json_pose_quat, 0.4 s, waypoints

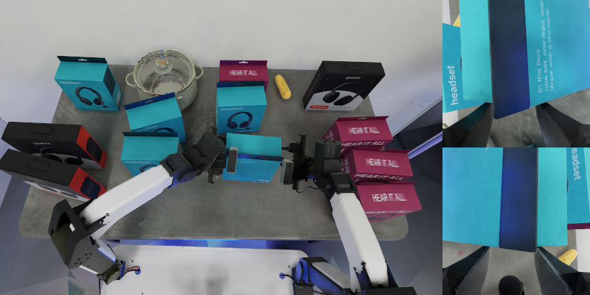R 339 -214 198, 59 43 -69, 77 -4 63, 41. L 349 -25 202, 58 -40 -71, -76 5 -65, 40. Camera -9 -2 945, 44 -2 -90, 3 -100 4
{"right": {"position": [0.339, -0.214, 0.198], "rotation": [0.085, 0.610, 0.687, 0.386], "gripper": 0.041}, "left": {"position": [0.349, -0.025, 0.202], "rotation": [0.107, -0.581, 0.718, -0.368], "gripper": 0.040}}

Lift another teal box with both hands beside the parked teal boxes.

{"right": {"position": [0.249, -0.148, 0.219], "rotation": [0.049, 0.574, 0.697, 0.427], "gripper": 0.040}, "left": {"position": [0.248, 0.001, 0.219], "rotation": [0.072, -0.569, 0.718, -0.394]}}
